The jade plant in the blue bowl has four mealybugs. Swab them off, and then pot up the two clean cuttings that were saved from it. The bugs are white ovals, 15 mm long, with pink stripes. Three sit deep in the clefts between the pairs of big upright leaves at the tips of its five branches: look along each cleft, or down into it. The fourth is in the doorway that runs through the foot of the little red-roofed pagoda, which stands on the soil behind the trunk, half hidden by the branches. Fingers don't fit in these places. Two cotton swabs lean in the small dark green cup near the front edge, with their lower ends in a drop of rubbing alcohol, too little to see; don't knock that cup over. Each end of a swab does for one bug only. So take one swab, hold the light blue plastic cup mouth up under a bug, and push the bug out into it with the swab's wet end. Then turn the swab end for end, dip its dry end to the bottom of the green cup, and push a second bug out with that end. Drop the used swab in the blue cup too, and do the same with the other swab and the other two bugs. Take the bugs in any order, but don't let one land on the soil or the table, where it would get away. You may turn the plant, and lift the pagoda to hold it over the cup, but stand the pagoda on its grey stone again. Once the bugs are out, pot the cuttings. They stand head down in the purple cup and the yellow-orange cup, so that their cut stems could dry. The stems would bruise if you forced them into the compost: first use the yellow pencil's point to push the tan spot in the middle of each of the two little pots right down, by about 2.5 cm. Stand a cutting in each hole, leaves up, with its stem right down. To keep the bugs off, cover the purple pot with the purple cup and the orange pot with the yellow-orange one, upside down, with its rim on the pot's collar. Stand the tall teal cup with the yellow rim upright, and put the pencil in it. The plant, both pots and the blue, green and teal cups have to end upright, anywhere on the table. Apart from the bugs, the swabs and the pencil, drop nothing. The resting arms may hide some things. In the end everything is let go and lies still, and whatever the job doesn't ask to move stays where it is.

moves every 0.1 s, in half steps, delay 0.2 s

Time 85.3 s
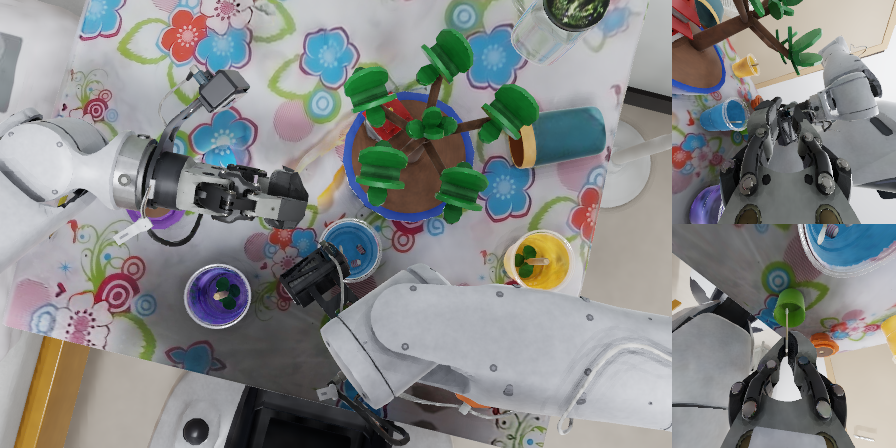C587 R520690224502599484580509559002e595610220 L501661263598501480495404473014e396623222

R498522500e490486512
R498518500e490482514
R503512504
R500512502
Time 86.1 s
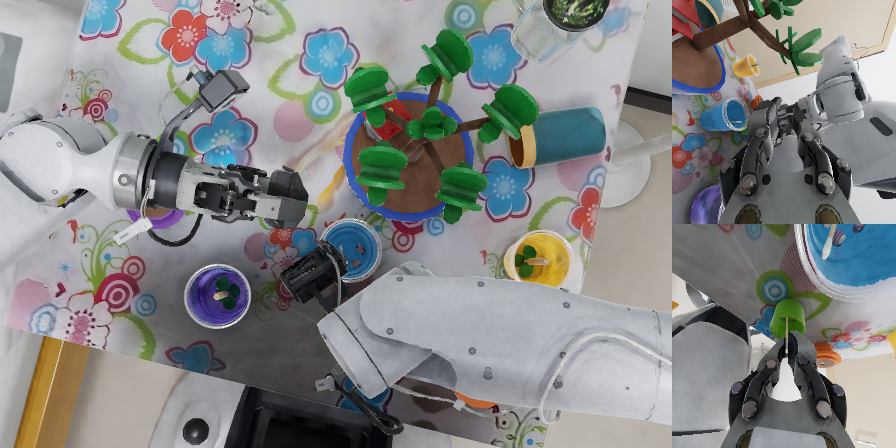C587 R520697224502599483580509559002e592610222 L501661263598501480495404473014e396623222

R502504502
R502504502
R502504502
R502504502
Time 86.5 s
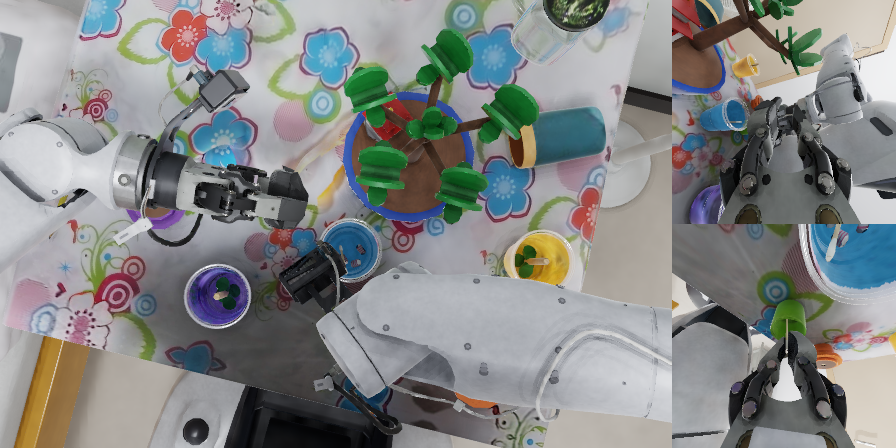C587 R520697224502599483580509559002e591608222 L501661263598501480495404473014e396623222

R502504502
R502504502
R502504502
R502504502
R502504502
R502504502
R502504502
R502504502
R502504502
R502494502 L500502502496498501540
R504486499 L501504504492496499540
R506464497 L506506509483490497533
R506446497 L508510511475486498514
R507432493500502502500 L510512510469486497505
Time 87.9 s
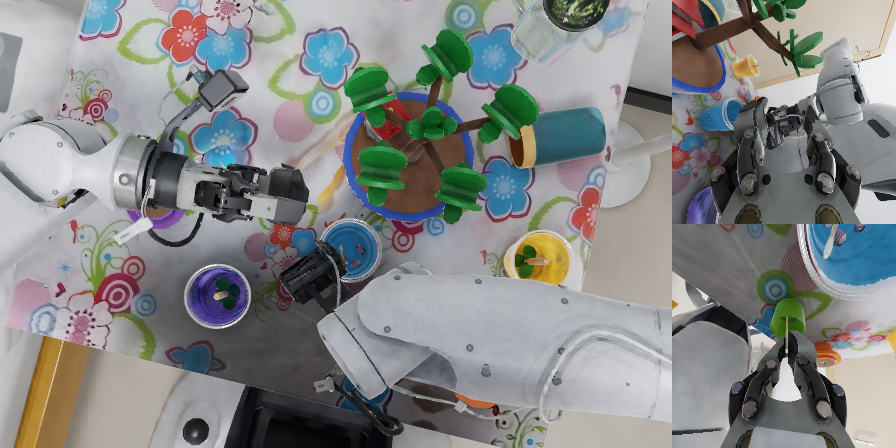C587 R520695224502599483580508560002e592607223 L501662264598500482495403477050e396624222

R509430484499502506500e530450499 L510510510467486497500e507518481
R508452486e522456498 L507508507479490497500e505516483
R516476477499500508500 L506506509479488495500
R519490454496500513500 L509508515469484497500
